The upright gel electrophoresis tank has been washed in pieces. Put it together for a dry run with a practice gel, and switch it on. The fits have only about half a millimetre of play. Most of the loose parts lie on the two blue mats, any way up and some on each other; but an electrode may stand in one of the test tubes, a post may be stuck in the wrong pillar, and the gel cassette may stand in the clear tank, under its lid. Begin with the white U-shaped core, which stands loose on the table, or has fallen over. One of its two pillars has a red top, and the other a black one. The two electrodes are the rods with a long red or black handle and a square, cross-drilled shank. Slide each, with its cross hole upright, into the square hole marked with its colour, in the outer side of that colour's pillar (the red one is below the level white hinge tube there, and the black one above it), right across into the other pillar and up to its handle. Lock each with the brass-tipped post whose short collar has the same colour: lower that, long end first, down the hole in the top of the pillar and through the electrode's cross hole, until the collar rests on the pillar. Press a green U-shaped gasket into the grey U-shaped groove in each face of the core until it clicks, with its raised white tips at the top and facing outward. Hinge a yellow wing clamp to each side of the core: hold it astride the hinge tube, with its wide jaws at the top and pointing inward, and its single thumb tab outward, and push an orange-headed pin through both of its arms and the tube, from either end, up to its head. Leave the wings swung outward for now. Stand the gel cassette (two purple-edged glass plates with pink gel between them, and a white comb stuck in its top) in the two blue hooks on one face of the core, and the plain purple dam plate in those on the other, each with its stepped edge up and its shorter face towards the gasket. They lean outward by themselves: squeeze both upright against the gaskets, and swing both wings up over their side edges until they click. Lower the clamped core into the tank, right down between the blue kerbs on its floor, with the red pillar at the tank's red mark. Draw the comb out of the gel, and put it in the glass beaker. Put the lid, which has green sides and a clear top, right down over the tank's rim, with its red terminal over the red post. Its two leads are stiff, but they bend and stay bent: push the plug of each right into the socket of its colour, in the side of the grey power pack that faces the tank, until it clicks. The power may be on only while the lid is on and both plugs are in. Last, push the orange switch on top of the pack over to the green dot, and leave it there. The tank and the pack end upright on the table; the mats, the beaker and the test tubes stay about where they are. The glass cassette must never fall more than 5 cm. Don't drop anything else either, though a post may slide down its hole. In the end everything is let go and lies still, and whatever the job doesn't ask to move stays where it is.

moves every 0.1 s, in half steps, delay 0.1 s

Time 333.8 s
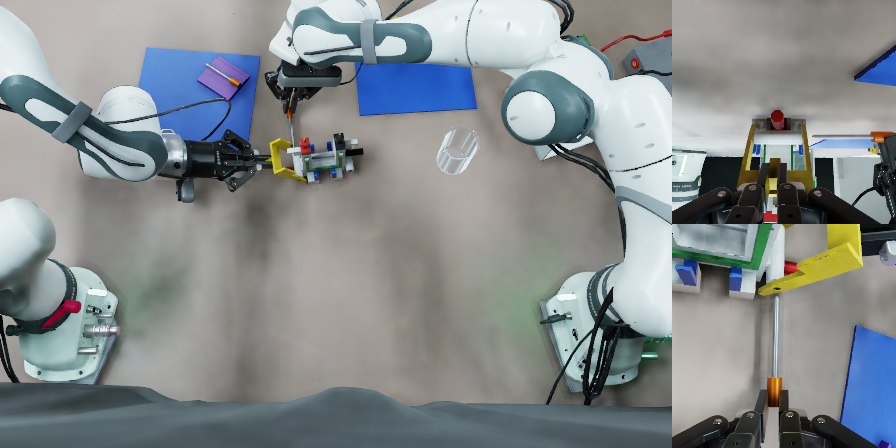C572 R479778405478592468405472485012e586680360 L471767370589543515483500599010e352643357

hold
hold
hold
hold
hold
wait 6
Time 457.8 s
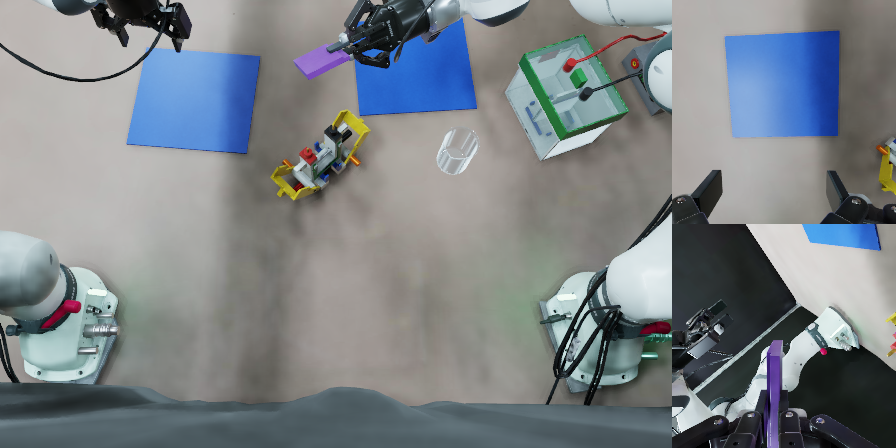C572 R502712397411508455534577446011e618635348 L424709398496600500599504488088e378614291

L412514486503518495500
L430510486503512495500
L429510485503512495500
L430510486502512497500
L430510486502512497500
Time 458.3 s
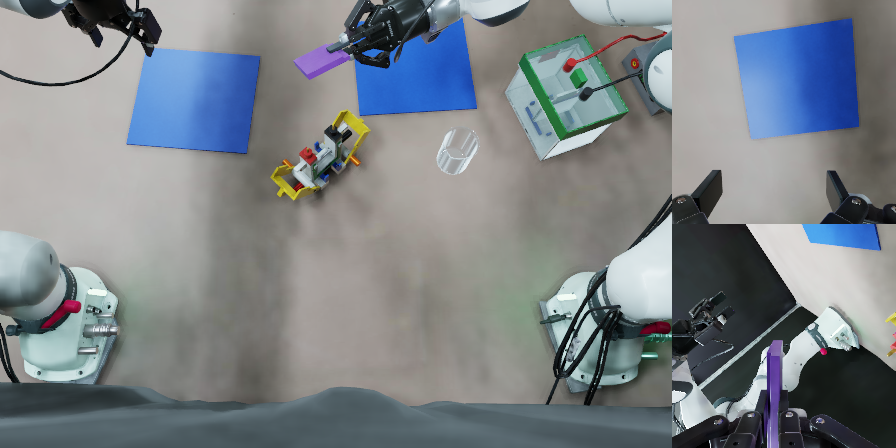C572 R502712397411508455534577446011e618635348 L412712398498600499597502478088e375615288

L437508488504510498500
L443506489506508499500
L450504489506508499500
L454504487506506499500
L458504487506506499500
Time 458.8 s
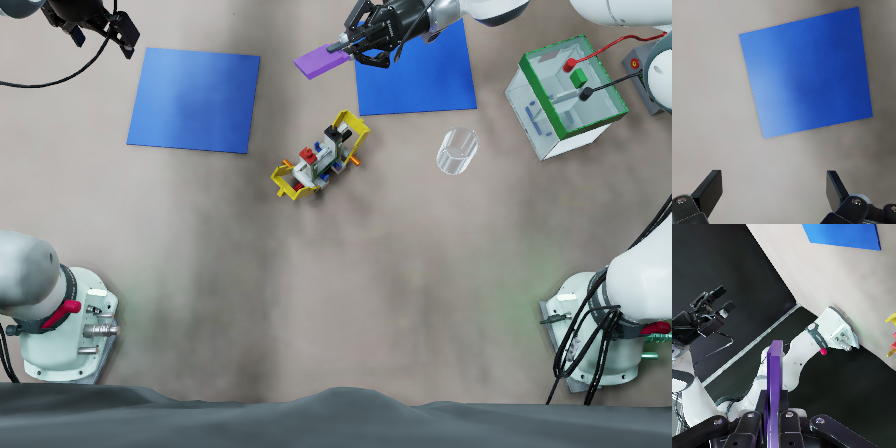C572 R502712397411508455534577446011e618635348 L404713399500600498596500471088e374615287

L461502487506504499500
L464502486506504499500
L464502486504504500500
L464502486506504502500
L470502488506502502500
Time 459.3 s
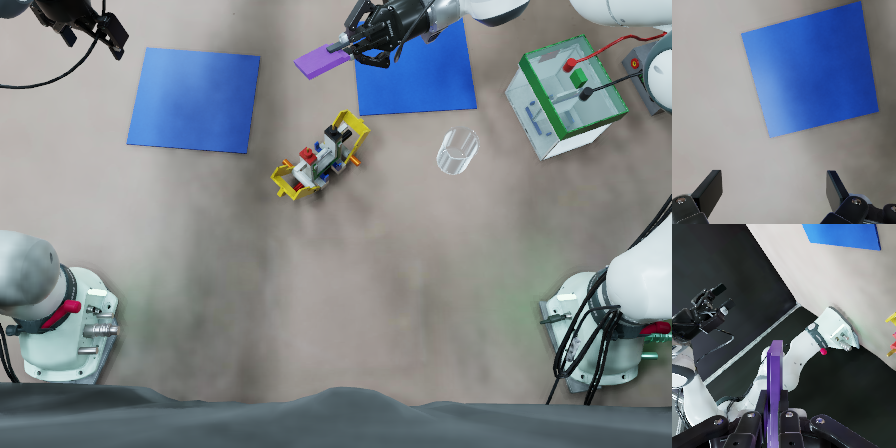C572 R502712397411508455534577446011e618635348 L399714399501600498594499467088e373615286

L475500486506500502500
L481500485
L484498485
L484498485
L484498485
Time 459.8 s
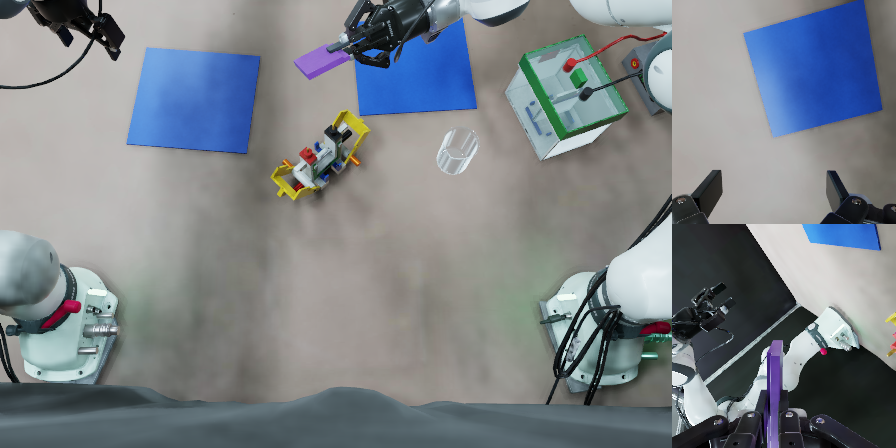C572 R502712397411508455534577446011e618635348 L398714399500600498594499466088e373615286

L485498486
L489498488
L493498493
hold
hold
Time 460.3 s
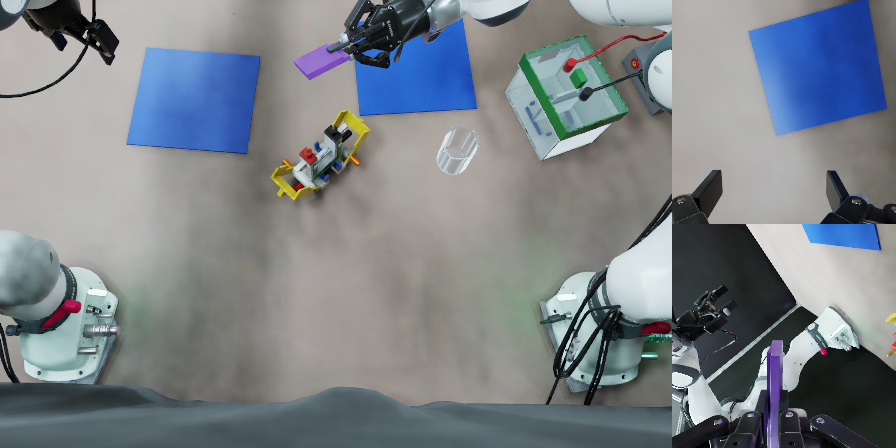C572 R502712397411508455534577446011e618635348 L396714397500600501594500467088e372616281

L503502507
L503502507
L503502507
L503502507
L503502507
L503502507
L503502507
L503502507
L501500506
L502498504
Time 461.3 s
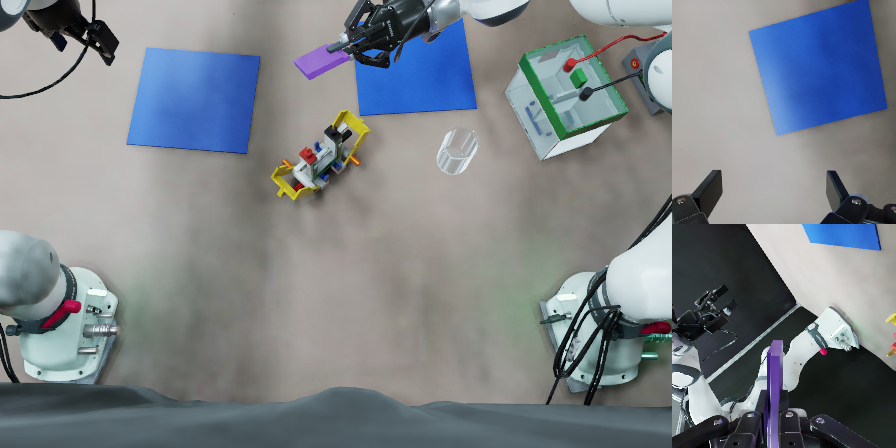C572 R502712397411508455534577446011e618635348 L396714397500600501594500467088e372616281

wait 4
L499500497
L499500497
L499500497
L499500497
L498500496
R500460500 L499500497
R500420500
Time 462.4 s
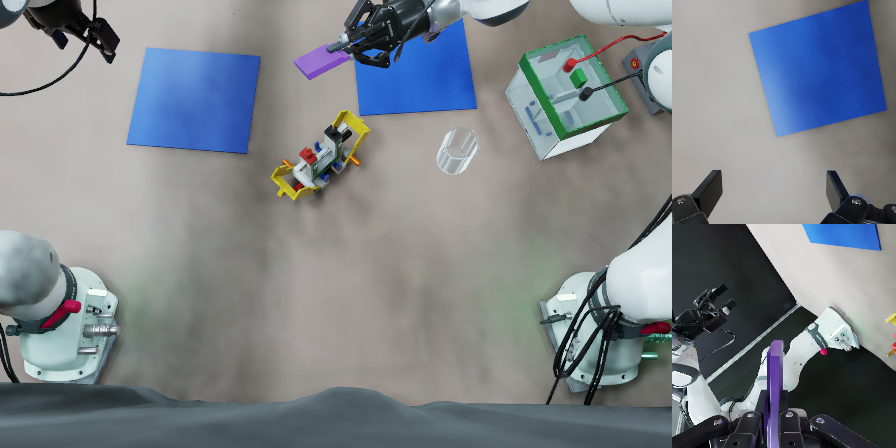C572 R502712397411508455534577446011e618635347 L396714398500600501594500467088e373615282

R502424501
R502440501
R504468498
R504490498
R505502496495502497490
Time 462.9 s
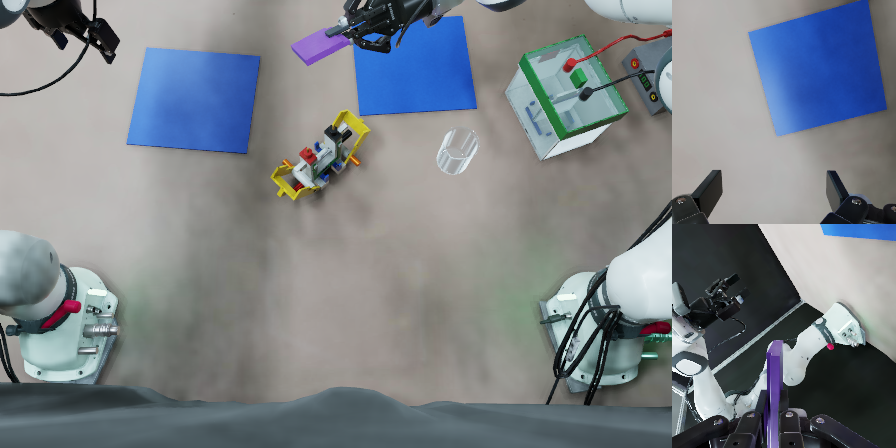C572 R501701398411508454534579448011e619632344 L396714398500600500594500467088e373615282

R505506496492502497490
R504504498495502497490
hold
hold
hold
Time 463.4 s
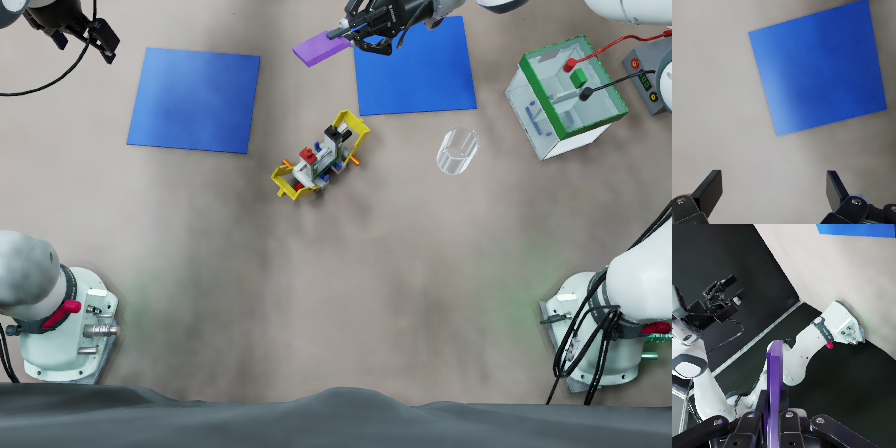C572 R502702397411508454535577446011e619632344 L396714397500600500594500467088e373615282

hold
hold
hold
hold
R496500495504498500490e498500499
R491502485513490501490e493502500
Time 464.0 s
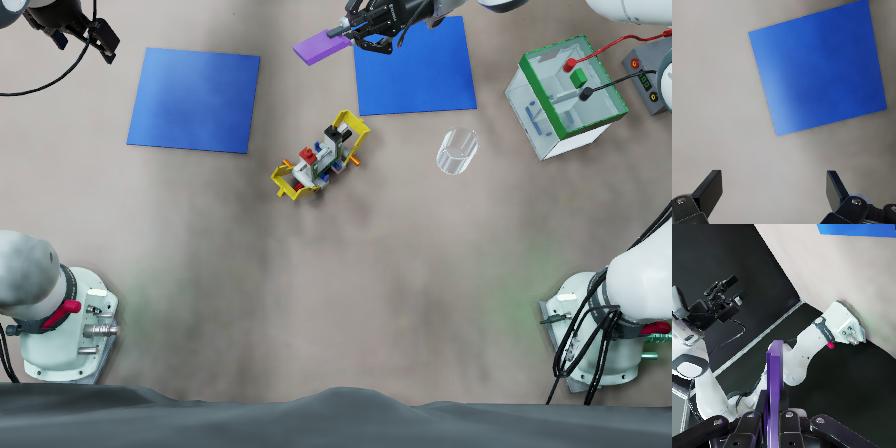C572 R502702397411508455534577446011e619632343 L396714397500600500594500467088e373615282

R482506469528480501490e484506502
R473512449547464504490e473510504
R466520435566448505490e462514504
R463524428581434507490e449520505
R465532429591424511490e439526506
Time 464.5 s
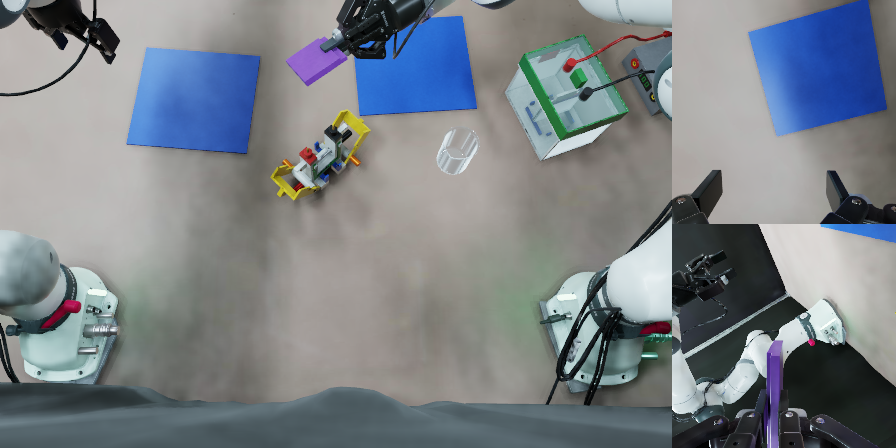C572 R499702389418517445539587469011e616632342 L396714397500600500594500467088e373615282

R468542436598414514490e431530508
R473552447602404516490e424536508
R479558463603396517490e417542506
R481558481602390516490e413548506
R484554502598386514490e409550501
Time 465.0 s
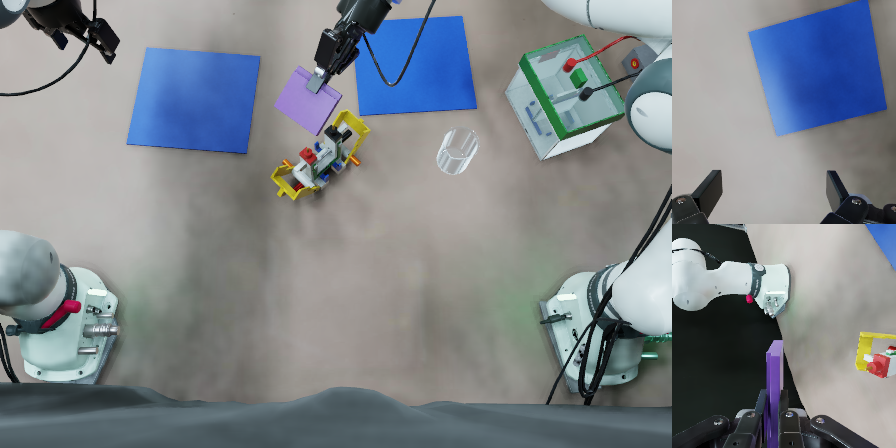C572 R495706374451552431527585545011e607633338 L396714397500600500594500467088e373615282

R485544519593384510490e408552498
R483532537588384507490e410552492
R480520549583388501490e412552488
R477506557578396498490e415550483
R477494561568406494490e421548482
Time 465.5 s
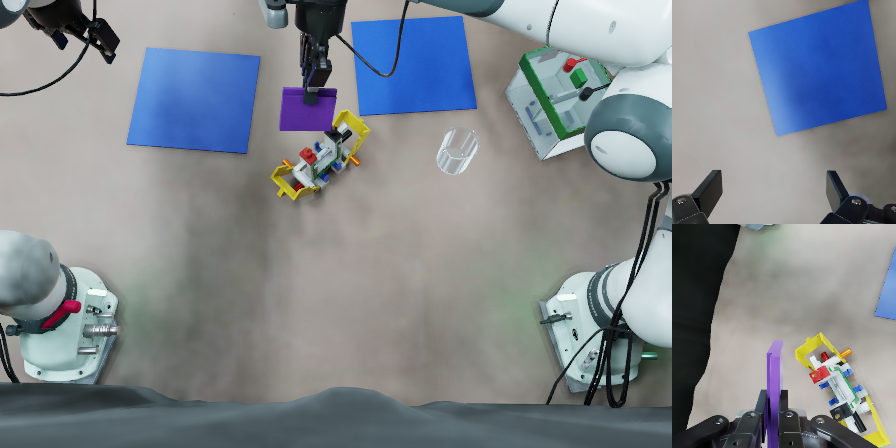C572 R492709373489587451473545585011e595636333 L396714397500600500594500467088e373615282

R477486561560416491490e430546483
R479482558553430489490e438544486
R482486553543444489490e446540491
R487494546531460489490e454538497
R496506540519474489490e465534503
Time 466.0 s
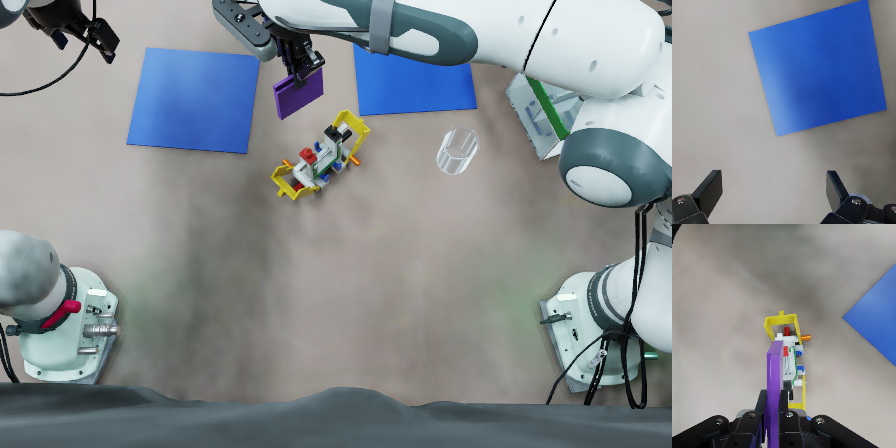C572 R488703378505598481437518576011e587639328 L396714397500600500594500467088e372615282

R499512538514484490490
R500516536510490492490
R500518533510492492490
R500516529508492491490
R500514526508492491490
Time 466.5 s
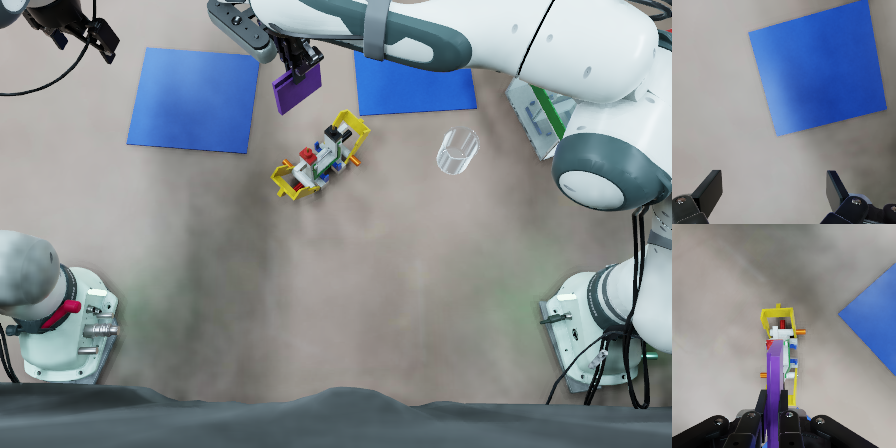C572 R488702380507599485433516573011e585640328 L396714397500600500594500467088e372615282

R495512523506492494490
R492506516507496497490
R493496510
R497488505
R500486500
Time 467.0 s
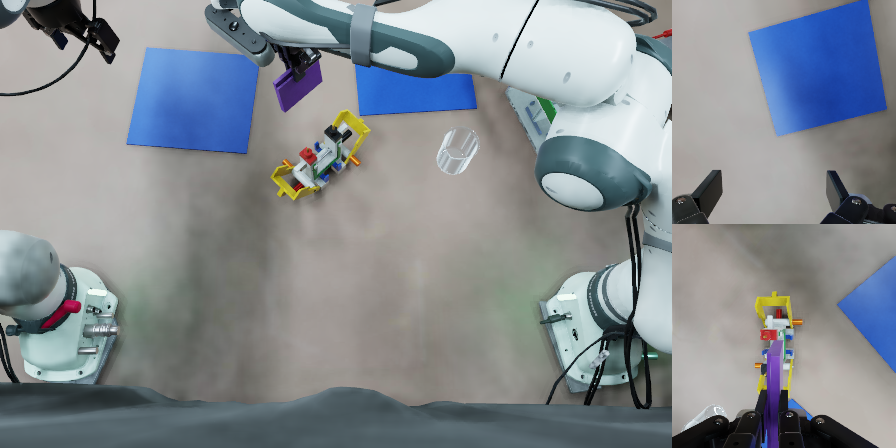C572 R488706383511599489431516571011e582644329 L396714397500600500594500467088e372615282

R503490499
R506496499
R506502499
R505502496
R505502496
R505502496
R505502496
R505502496
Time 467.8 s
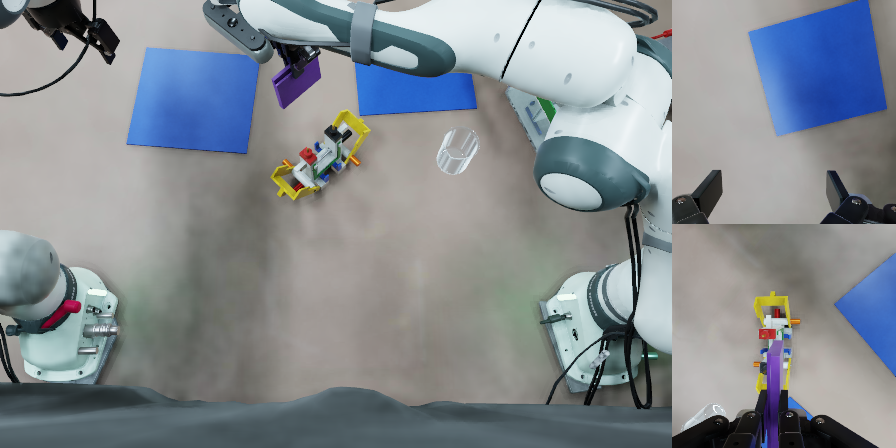C572 R488704383511599489431515571011e582644329 L396714397500600500594500467088e372615282

R504500498
R502498497
hold
hold
hold
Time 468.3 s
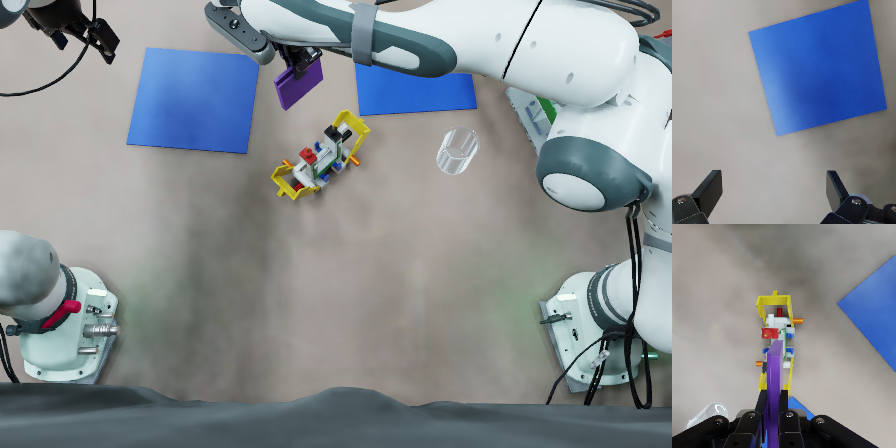C572 R488704383511599489432516571011e583643329 L396714397500600500594500467088e372615282

R496502502
R494502501
R494502501
R497502501
R497520501
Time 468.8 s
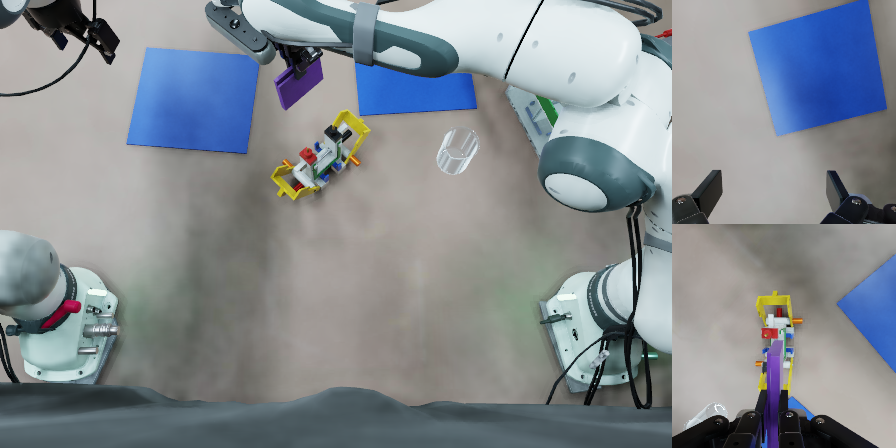C572 R488704383511599489431515571011e583643329 L396714397500600500594500467088e372615282

R498538499
R500554500
R502562497
R503562495
R505560496
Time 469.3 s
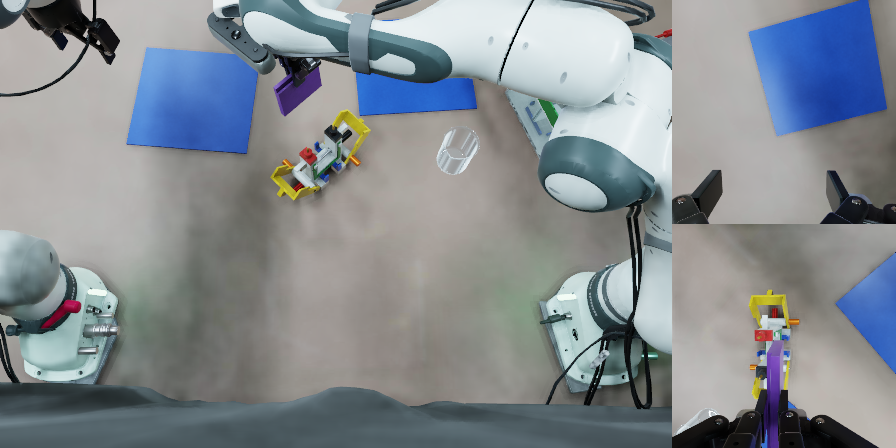C572 R488712384511599489432515571011e583643329 L396714397500600500594500467088e372615282

R505558496
R505556496
R503556495
R503556495
R502556497
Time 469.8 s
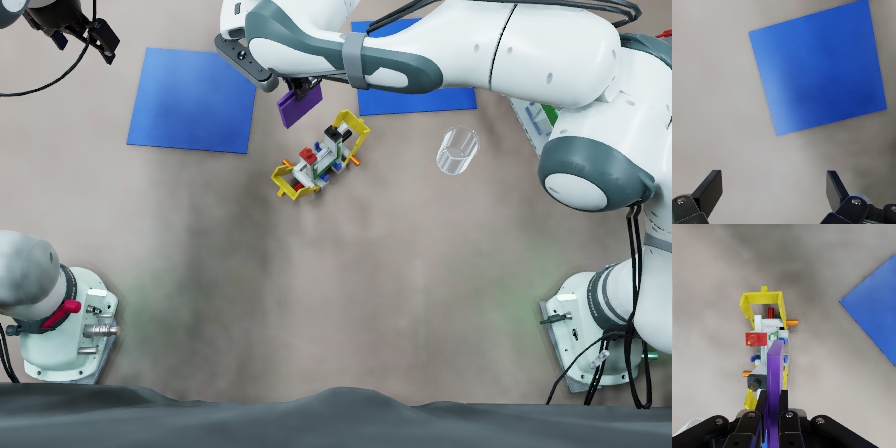C572 R488724383511599489432515572011e583643329 L396714397500600500594500467088e372615282

R502558497
R499560497
R498562499
R496564500
R494564501
